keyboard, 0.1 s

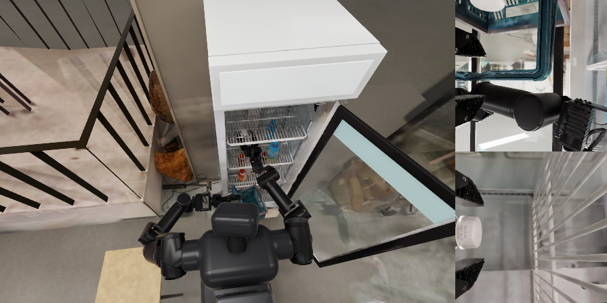R 81 988 820, -30 -22 93, 95 0 30, 38. L 51 1132 431, 100 0 8, 0 -100 1, 12. Camera 1444, -2 83 56, 100 2 0

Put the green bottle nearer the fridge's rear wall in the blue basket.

R> d8 r4 s26 k1 l1 x38 L> x12
